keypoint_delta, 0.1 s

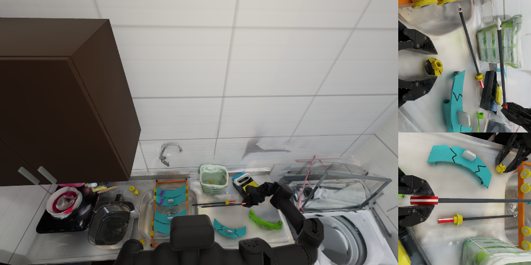R 347 1221 508, -43 90 -3, -8 0 100, 16. L 71 1335 347, 45 38 81, 87 0 -49, 43. Camera 1352, 2 72 70, 100 -3 0

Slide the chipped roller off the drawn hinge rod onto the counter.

R500500500498500516501500484 L493469492505501498497500503
